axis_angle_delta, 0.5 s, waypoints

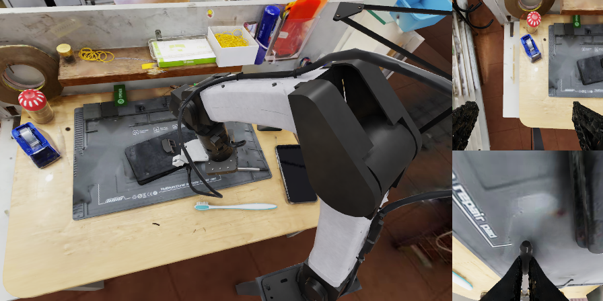R 289 -146 17, -8 -31 -95, 97 -24 0, 8. L 274 285 327, 50 2 -87, -1 -100 -2, 94. Camera 53 2 565, 45 -25 -86, -27 -95 13

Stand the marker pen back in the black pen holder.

right position: -0.2 -0.3 3.2; rotation: 0.25 -0.96 0.13 0.3; gripper: 0.0
left position: 0.0 0.0 0.0
